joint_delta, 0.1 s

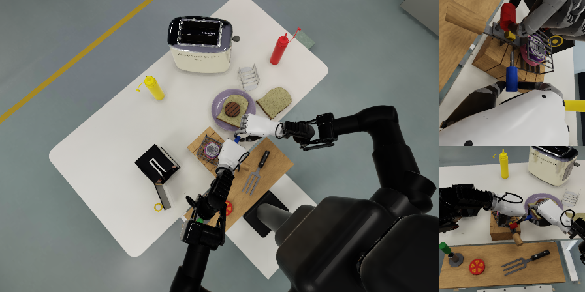R joints 45 -37 6 88 -108 -42 -8, 429 -78 99, 26 77 -59, 73 25 64, 15, tips -21 120 183, -23 160 202, -34 117 152, -55 123 145, -76 129 139. L joints -78 30 -6 -91 111 -18 -14, 375 -9 133, -16 -5 -99, 32 -95 0, 27, tips 20 132 171, 22 195 183, 30 145 130, 52 150 125, 74 154 119. Camera 347 99 953, 13 -12 -98, -71 -71 0

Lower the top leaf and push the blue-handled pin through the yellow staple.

R471512536506477520494485t500500500 L507496503509503509497473t500500500i500500500
